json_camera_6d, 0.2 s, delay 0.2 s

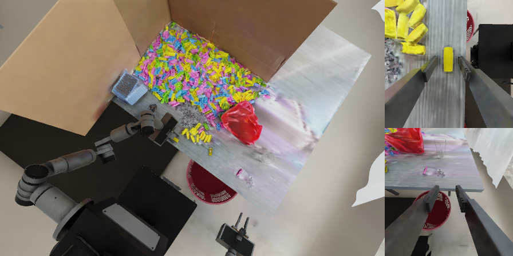R 254 439 1060, 46 -54 70, 82 56 -11, 31. L -101 59 1219, 33 38 86, -58 81 -14, 37. Camera 1232, 0 -16 -99
{"right": {"position": [0.254, 0.439, 1.060], "rotation": [0.327, -0.631, -0.704, 0.824, 0.555, -0.115], "gripper": 0.031}, "left": {"position": [-0.101, 0.059, 1.219], "rotation": [0.748, 0.453, -0.484, -0.577, 0.805, -0.137], "gripper": 0.037}}

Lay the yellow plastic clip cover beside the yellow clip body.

{"right": {"position": [0.255, 0.439, 1.060], "rotation": [0.327, -0.631, -0.704, 0.823, 0.556, -0.116], "gripper": 0.030}, "left": {"position": [-0.101, 0.060, 1.222], "rotation": [0.750, 0.452, -0.484, -0.575, 0.807, -0.137], "gripper": 0.035}}
